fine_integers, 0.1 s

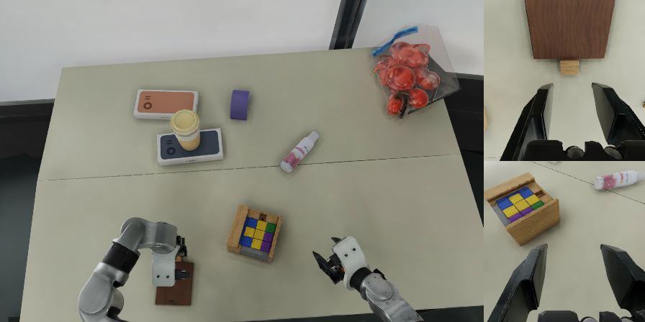R 280 -173 122, 68 53 -51, 60 -80 -1, 50. L 273 183 55, 3 2 -100, 1 100 2, 36. Camera 48 -8 1058, 43 3 -90, 3 -100 -2
27982,-17281,12202,-23510,-7815,-13323,4961,27300,18284,5493,112,31140,341,3604

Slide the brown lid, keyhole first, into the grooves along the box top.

27990,-17276,12218,-23510,-7816,-13325,5042,27346,18195,5454,82,31128,262,3632
